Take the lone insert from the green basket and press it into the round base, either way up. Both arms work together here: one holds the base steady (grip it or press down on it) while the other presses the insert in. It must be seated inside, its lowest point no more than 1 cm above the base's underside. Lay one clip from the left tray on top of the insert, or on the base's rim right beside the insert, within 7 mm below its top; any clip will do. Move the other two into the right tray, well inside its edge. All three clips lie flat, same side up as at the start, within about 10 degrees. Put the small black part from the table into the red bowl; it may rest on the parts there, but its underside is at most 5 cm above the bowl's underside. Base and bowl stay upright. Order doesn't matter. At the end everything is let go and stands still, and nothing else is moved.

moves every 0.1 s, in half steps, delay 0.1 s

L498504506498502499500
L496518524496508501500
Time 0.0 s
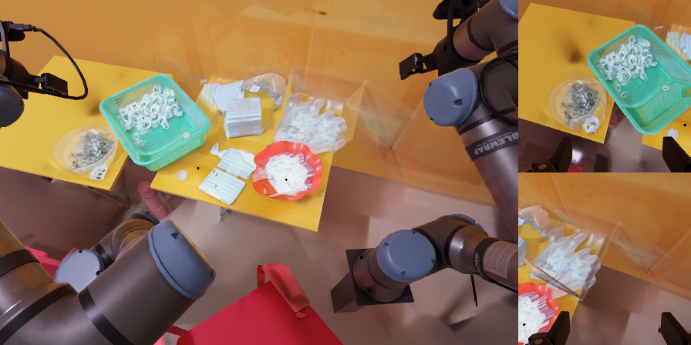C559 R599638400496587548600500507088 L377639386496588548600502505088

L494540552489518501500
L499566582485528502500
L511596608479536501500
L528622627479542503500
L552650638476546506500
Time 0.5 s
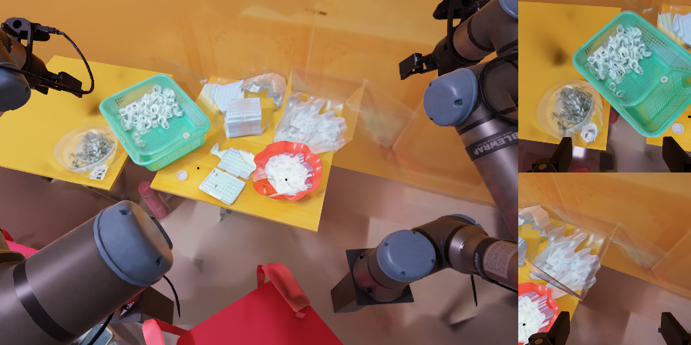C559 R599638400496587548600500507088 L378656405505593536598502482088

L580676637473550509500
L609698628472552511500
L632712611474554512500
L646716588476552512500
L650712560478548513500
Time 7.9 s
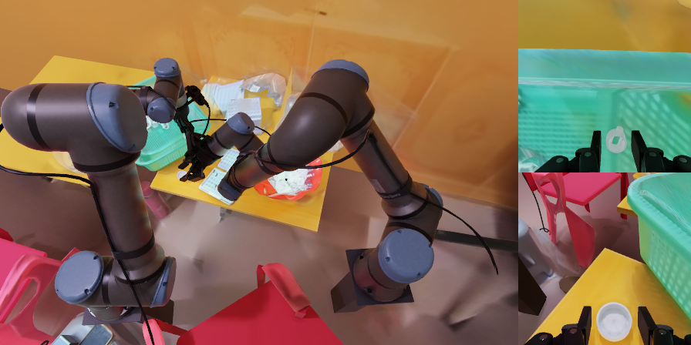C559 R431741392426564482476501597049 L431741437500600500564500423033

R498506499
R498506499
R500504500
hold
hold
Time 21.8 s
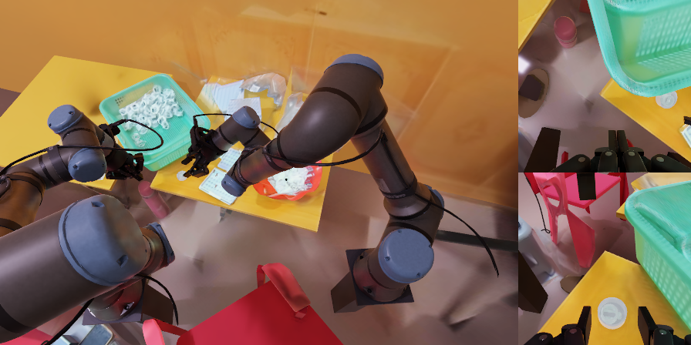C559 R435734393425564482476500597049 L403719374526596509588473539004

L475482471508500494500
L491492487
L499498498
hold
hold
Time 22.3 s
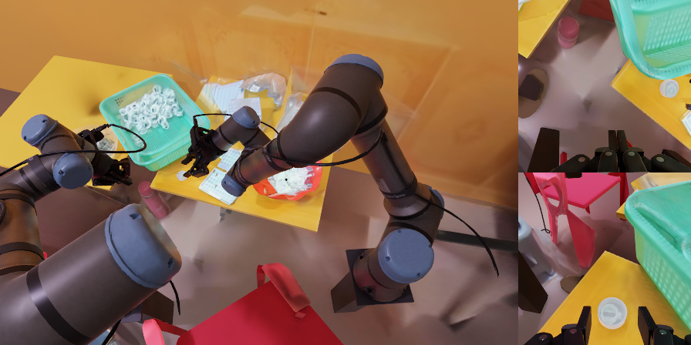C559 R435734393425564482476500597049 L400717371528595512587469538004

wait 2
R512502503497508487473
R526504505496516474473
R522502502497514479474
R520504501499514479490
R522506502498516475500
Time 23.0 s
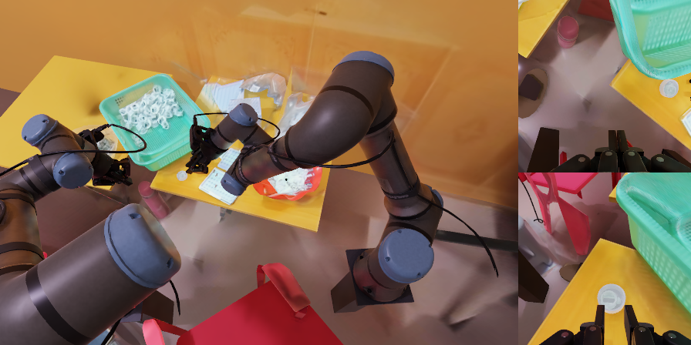C559 R439735394432572486484504599022 L400717371528595512587469538004

R532506502497522464500
R534504503497522466500
R532504502499522467500
R530504504498522468500
R518502503500514477500
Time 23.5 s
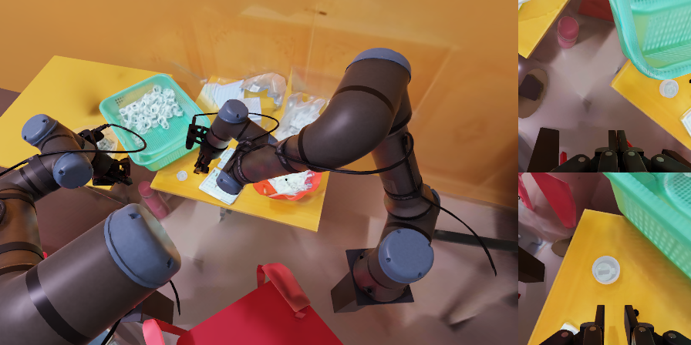C559 R447737395454589495504507600022 L400716371528595512587469538004

R518502503499514481500
R518502501499512479500
R520502501499514479500
R516500502499512481500
R516502502499512481500
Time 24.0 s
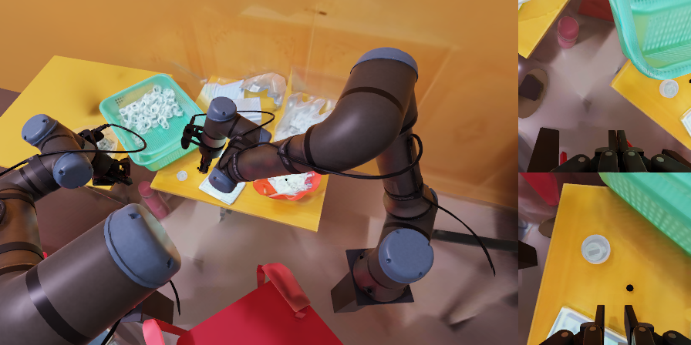C559 R452737395468595498515507599022 L400716371528595512587469538004

R514500502499512481500
R514502502500510484500
R512500501499510487500
R510500501499510487500
R508500500499508489500
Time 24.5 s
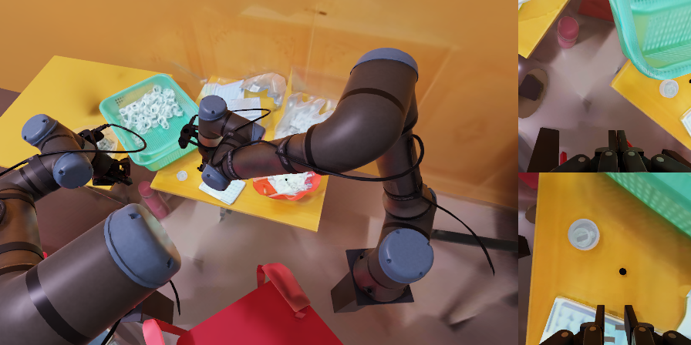C559 R455738396481598500525505597022 L400716371528595512587469538004

R508500500501506490500
R508502500501506490500
R506502500501506490500
R504500501500504494500
R504502499500504494500
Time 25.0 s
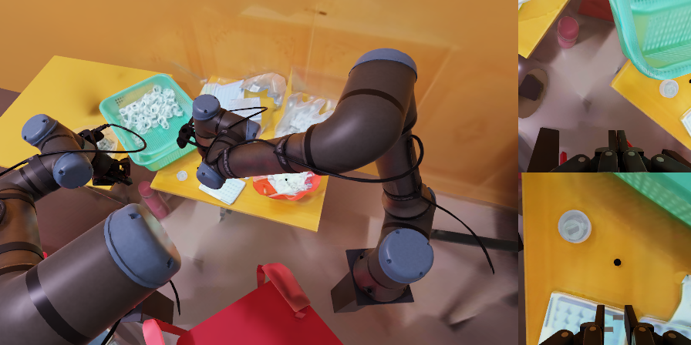C559 R457738396488599500529503596022 L400716371528595512587469538004

R504504499500504494500
R504504501500504494500
R504504501500504494500
R504504501500504494500
R506504500500504494500
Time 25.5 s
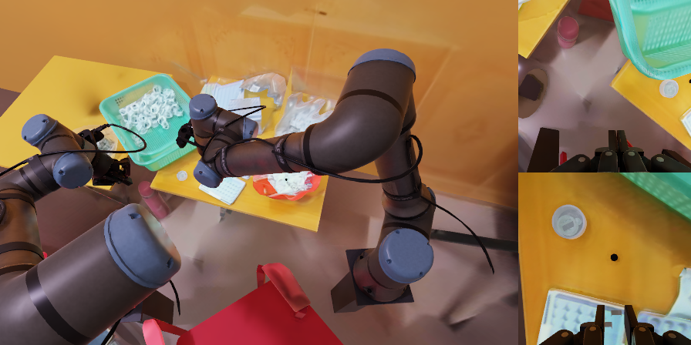C559 R459738396493600500533502594022 L400716371528595512587469538004

R504504499500504494500
R504504499500504494500
R502502501500504494500
R504504499500504494500
R504504499500504494500
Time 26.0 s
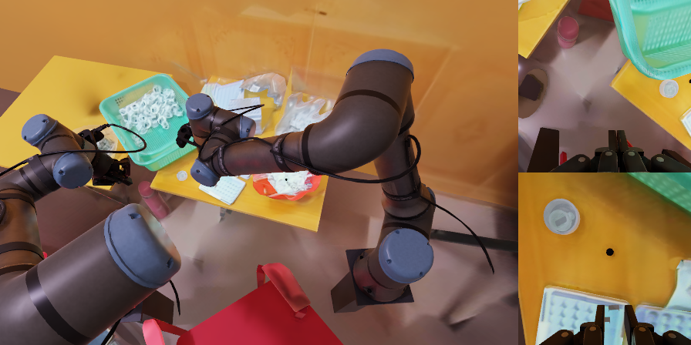C559 R460738396498600500536501593022 L400716371528595512587469538004

R504504499
hold
hold
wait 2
R498506499
R496506501500498500500
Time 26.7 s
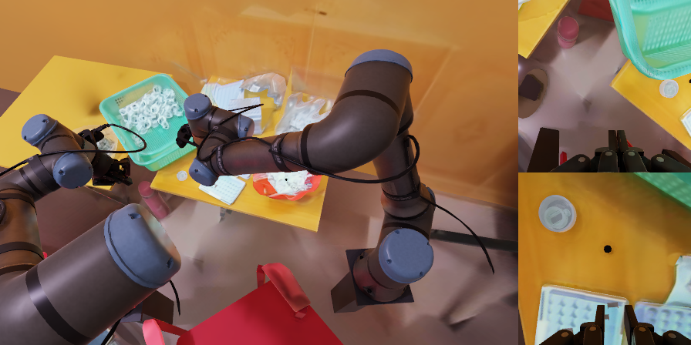C559 R461738396500600500537500593022 L400716371528595512587469538004

R496506501500496500500
R496504501
R496506501500496500500
R496506501
R496506501500496500500
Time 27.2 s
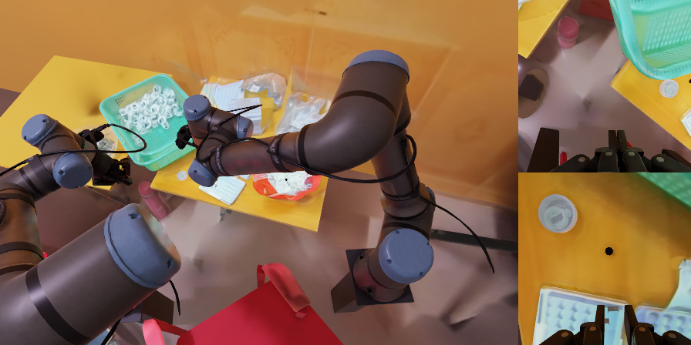C559 R460740396500600500534500594022 L400716371528595512587469538004

R496504501
R496504501500496500500
R496504501
R496506501500494500500
R496506501
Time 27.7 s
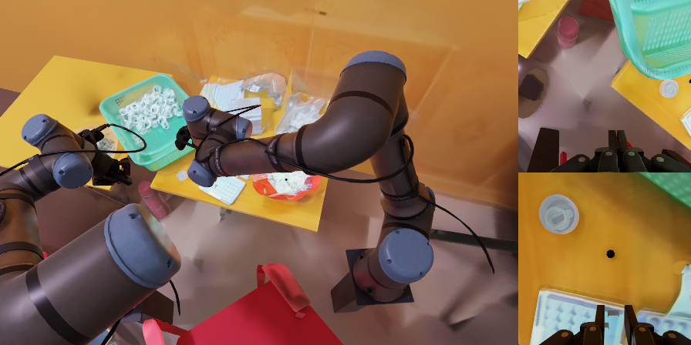C559 R459741397500600500532500595022 L400716371528595512587469538004

R496504501
R496502501
hold
hold
hold
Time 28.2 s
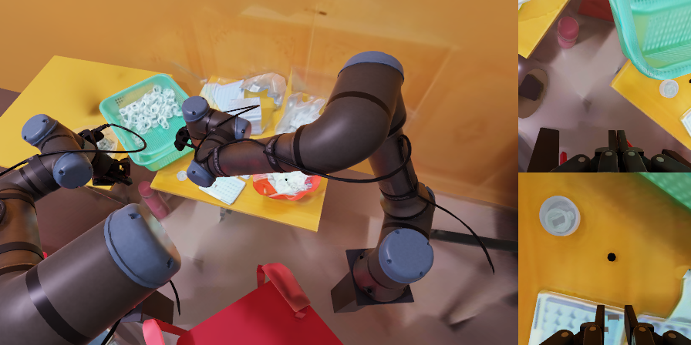C559 R459741397500600500531500595022 L400716371528595512587469538004

hold
R500502500500498500478
R500502500500498500478
R500502500500498500480
R500500500500500500490
R500500500500500500490
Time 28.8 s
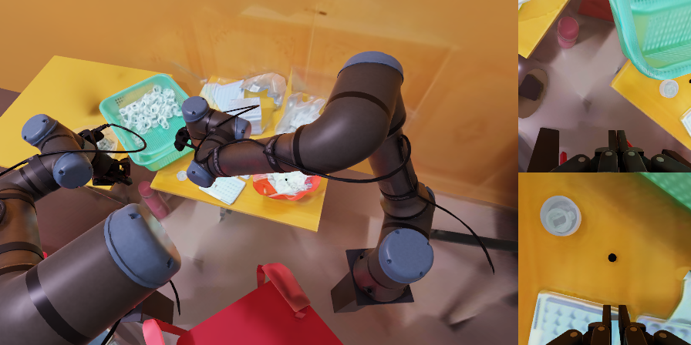C559 R459741397500600500530500595010 L400716371528595512587469538004

R500500500500500500490
R500488500
R500476500
R500464500
R500474500
R500486500
R500496500
hold
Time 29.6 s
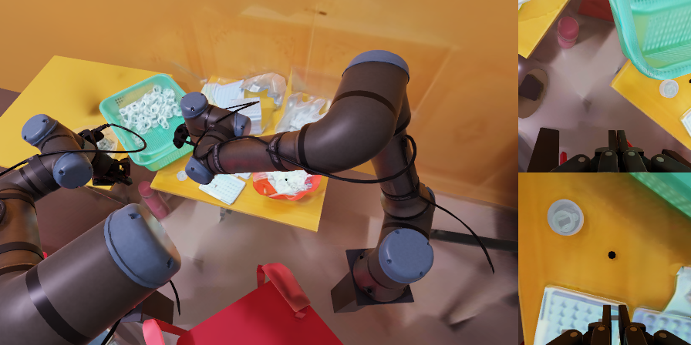C559 R459737397500600500530500595010 L400716371528595512587469538004

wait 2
R498498501500502500490
R490500499500510500490
R480500499500520500490
R470502496500530500490
R462502496500536500490
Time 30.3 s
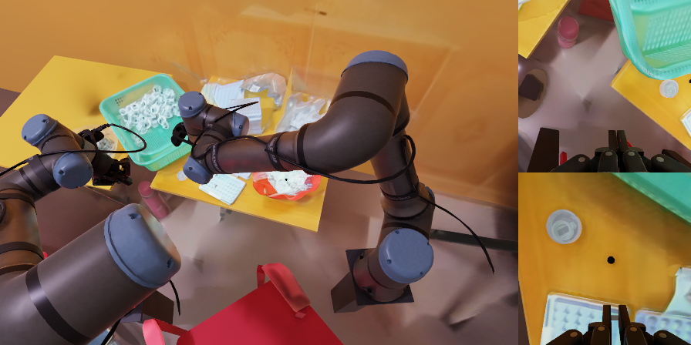C559 R456736397500600500540500592010 L400716371528595512587469538004

R454504494500544500490
R448504492500550500490
R446504492500554500490
R446504492498554499490
R447506490498554499490
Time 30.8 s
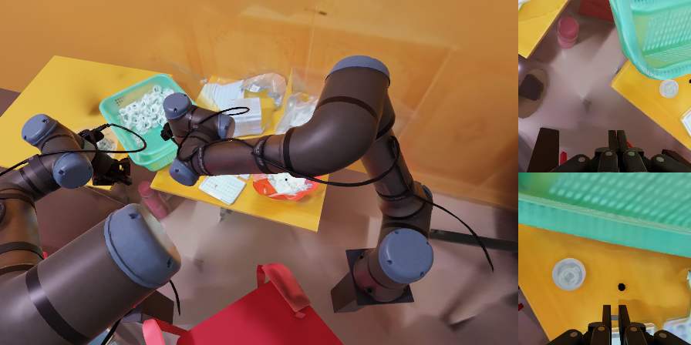C559 R445736395499600501572500570010 L400716371528595512587469538004

R449506489498552499490
R454506488500548500490
R459506489498542499490
R465506491498536499490
R473506493498528499490
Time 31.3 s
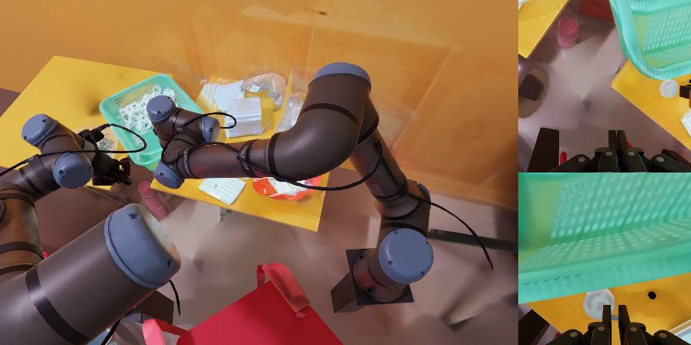C559 R434737393499600500592501539010 L400716371528595512587469538004

R483504495500516500490
R492504498500506500490
R498504499
R500504500
hold
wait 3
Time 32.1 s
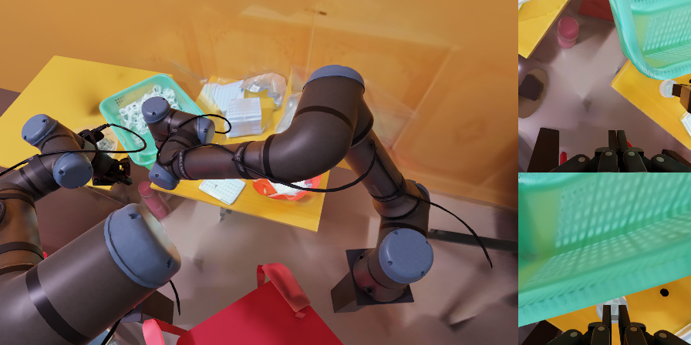C559 R432738392499600500594501533010 L400716371528595512587469538004

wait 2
R500502500
R500504500
R500506500
R500506500
R500506500
R502506501
R500506500
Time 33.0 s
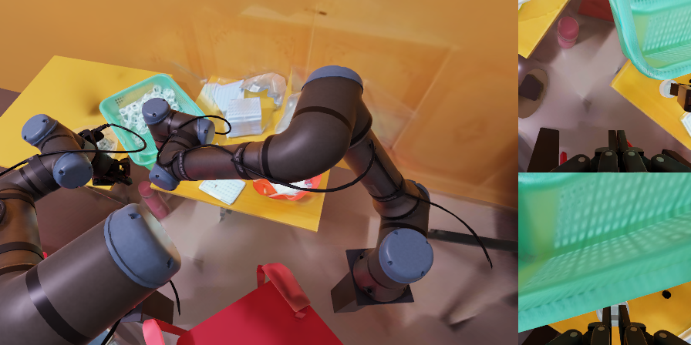C559 R432739393499600500594501533011 L400716371528595512587469538004

R502506501
R502506501
R500502500
hold
hold
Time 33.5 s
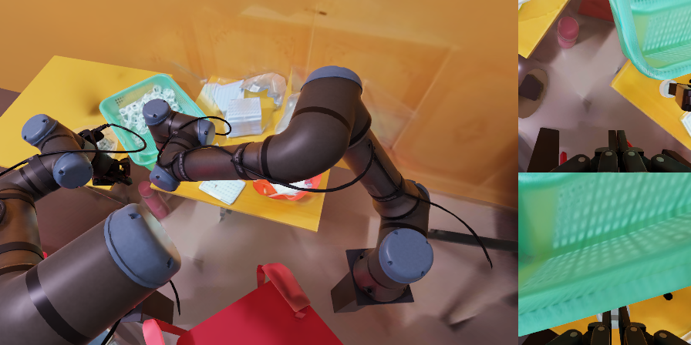C559 R432740393499600500594501533011 L400716371528595512587469538004

R502500501500500500514
R502498501500500500512
R502498501500500500512
R500496500
R500484500
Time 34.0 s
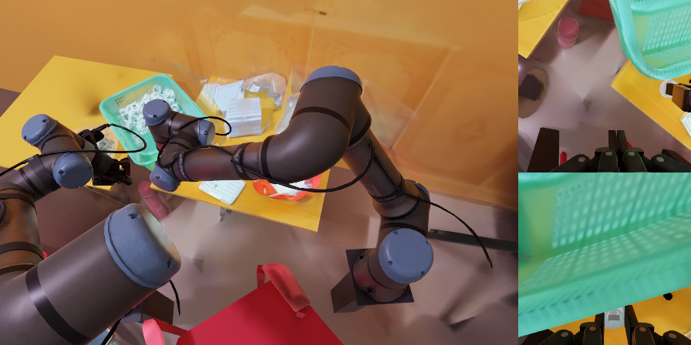C559 R432740392500600500594500533022 L400716371528595512587469538004

R500472500
R498474499
R498488499
hold
hold
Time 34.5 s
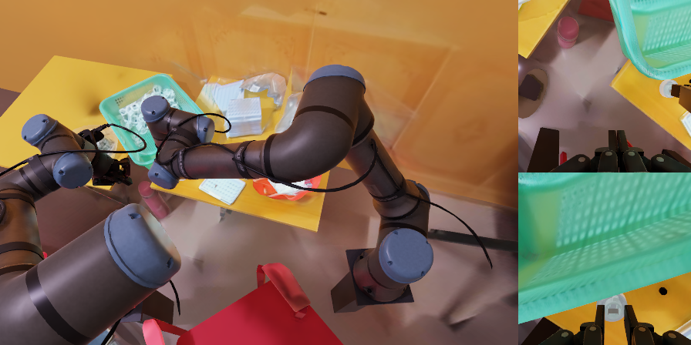C559 R432736392500600500594501533022 L400716371528595512587469538004

hold
R502498499500498500500
R514498495500488500500
R532498488500472500500
R548500482500458500500
R560502477502448501500
R569504473502442501500
R576504470502438501500
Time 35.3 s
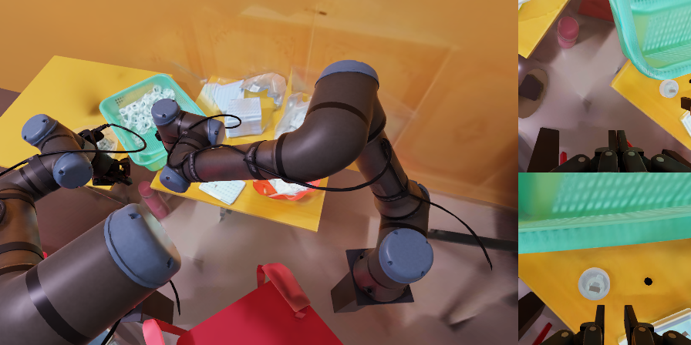C559 R443737388500600500579500561022 L400716371528595512587469538004

R580504472500436500500
R578504471500438500500
R576506472501442498500
R564506476500450500500
R550506482500462500500
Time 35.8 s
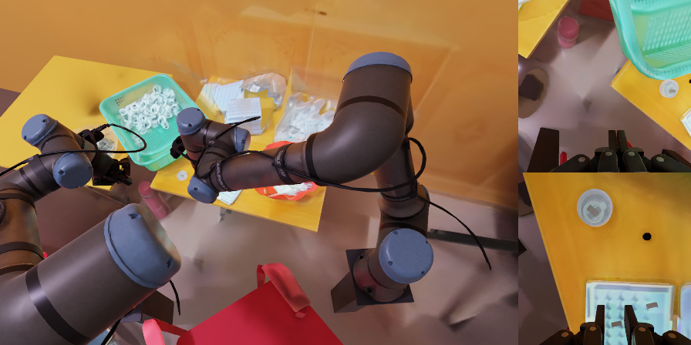C559 R461738382500600500542500591022 L400716371528595512587469538004

R532504488500476500500
R516500496500490500500
R504500499
hold
hold
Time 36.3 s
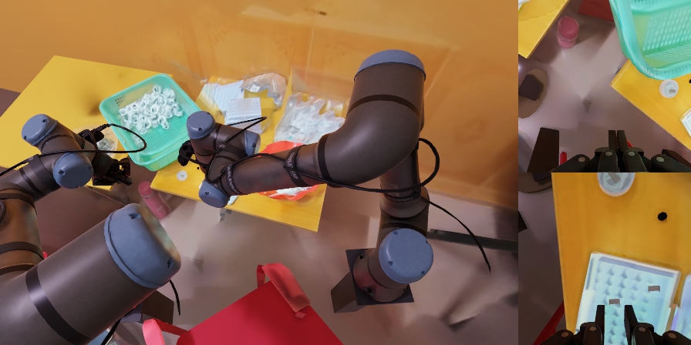C559 R464738380500600500533500595022 L400716371528595512587469538004

hold
R500504500
R498506501
R498506501500498500500
R498506501
R495506503
R495506503501498498500
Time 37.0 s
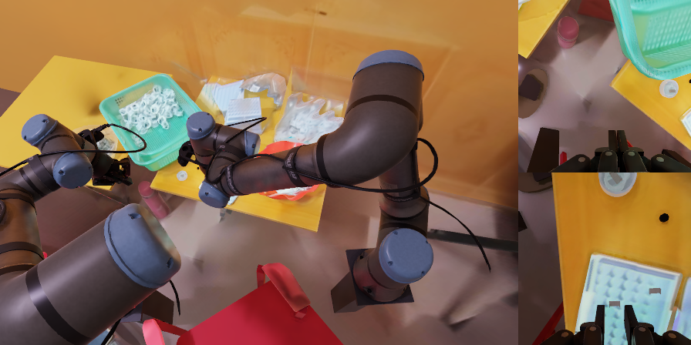C559 R464739381500600500532500595022 L400716371528595512587469538004

R495506503
R498506501
R498506499500498500500
R496506501
R496506501500496500500
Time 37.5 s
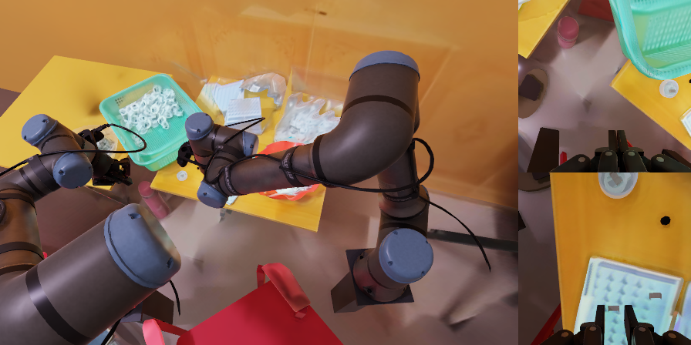C559 R463740381500600500530500595022 L400716371528595512587469538004

R496508501
R496506501
R496504501
R498502499
hold
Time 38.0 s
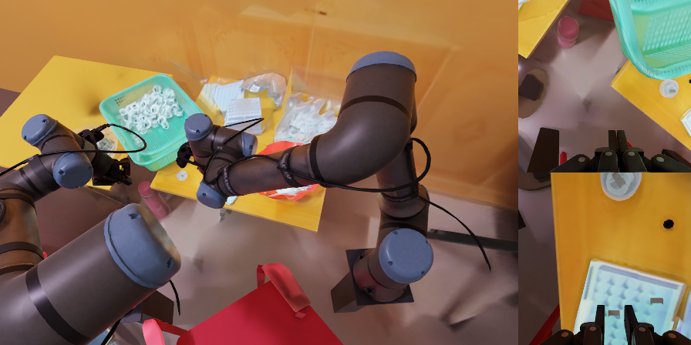C559 R463741381500600500529500596022 L400716371528595512587469538004

hold
hold
R500502500500498500478
R500504500500498500478
R500502500500498500479
R502500499500500500493
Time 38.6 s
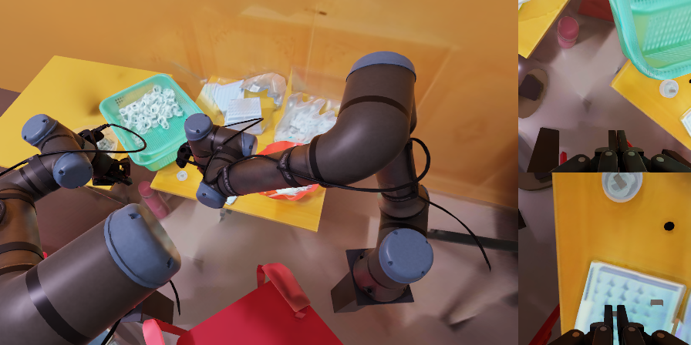C559 R463741381500600500529500596000 L400716371528595512587469538004

R501498498
R500496500
R500484500
R500472500
R499470502
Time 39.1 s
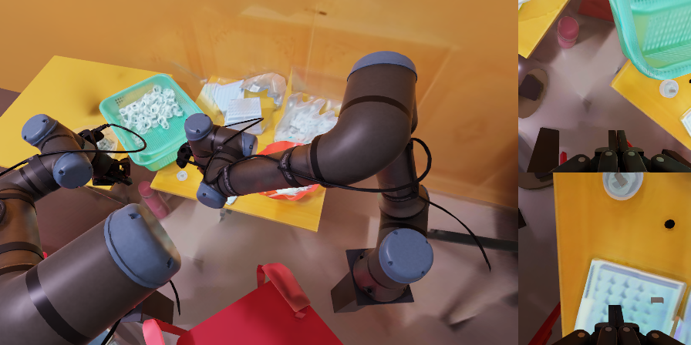C559 R463739381500600500529500596000 L400716371528595512587469538004

R499482502
R498494501
R498496499
R500496500
hold
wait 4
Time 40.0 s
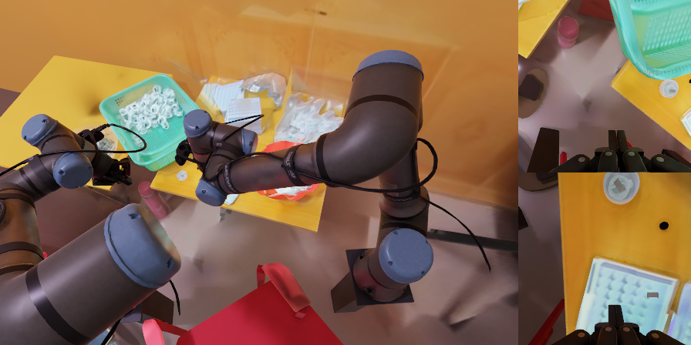C559 R463737381500600500529500596000 L400716371528595512587469538004

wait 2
R500500500500500500522
R500500500500500500522
R500500500500500500520
R500500500500500500508
hold
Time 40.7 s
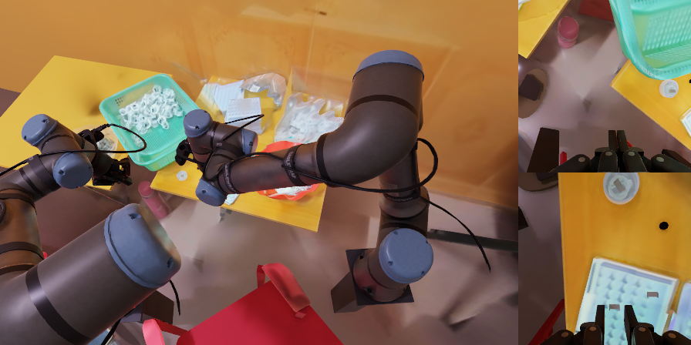C559 R463737381500600500529500596022 L400716371528595512587469538004

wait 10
R500504500
R500506500
R500508500
R500510500500502500500
R500510500
R500508500
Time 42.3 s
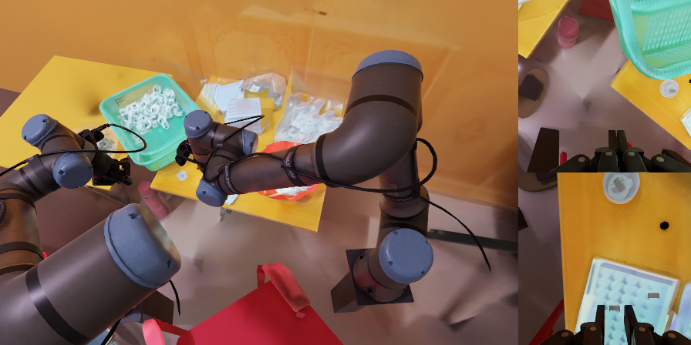C559 R463738381499600500529500596022 L400716371528595512587469538004

R502508501
R502508501
R502510501
R499510502
R502510501501502498500
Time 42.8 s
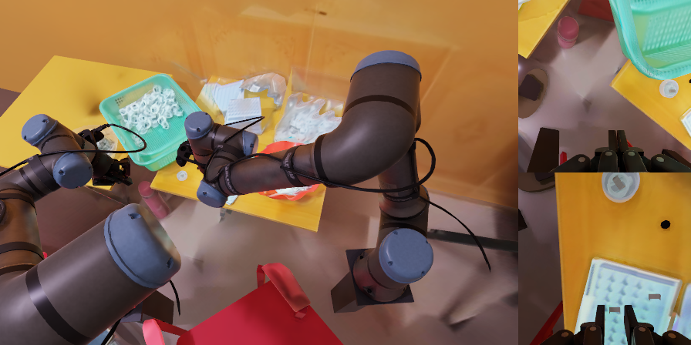C559 R463739381499600500529500596022 L400716371528595512587469538004

R502508501
R500508500
R500508500
R500506500
hold
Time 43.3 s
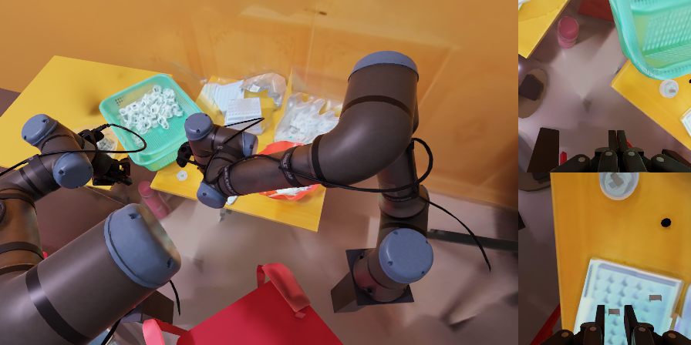C559 R463740381500600500530500595022 L400716371528595512587469538004

hold
hold
R500504500500500500478
R500504500500500500478
R500502500500500500480
R500500500498500499495
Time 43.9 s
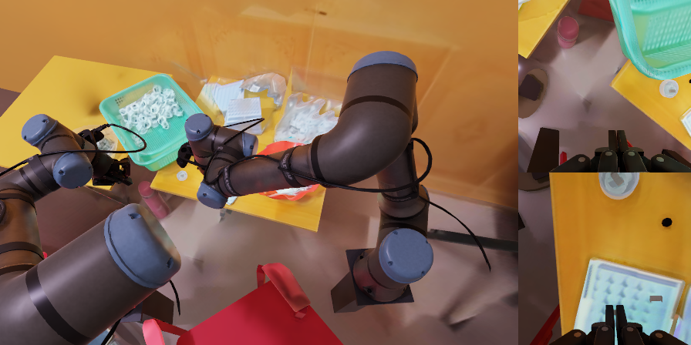C559 R463741381500600500530500595000 L400716371528595512587469538004

hold
hold
R500488500
R500476500
R499472502
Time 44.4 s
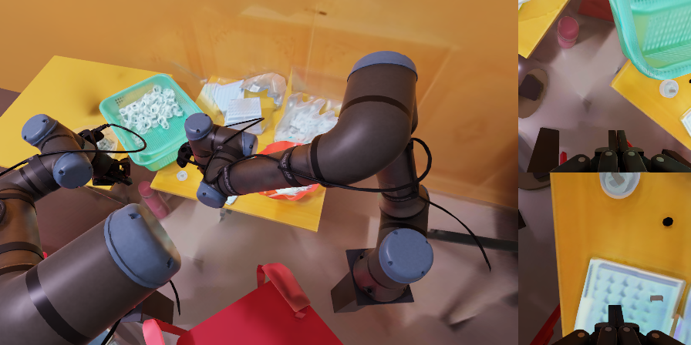C559 R463740381501600500530500595000 L400716371528595512587469538004

R498482501
R498492501
R500496500
hold
hold
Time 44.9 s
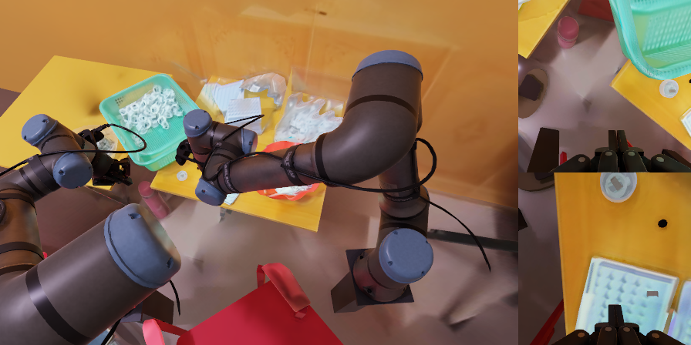C559 R463737381500600500530500595000 L400716371528595512587469538004

hold
hold
R500502500500500500522
R500504500500500500522
R500506500500500500520
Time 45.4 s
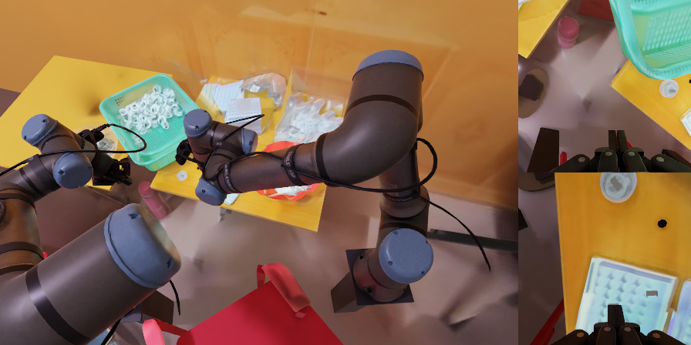C559 R463737381500600500530500595014 L400716371528595512587469538004

R500508500500500500508
R500510500
R500510500
R500508500
R500506500
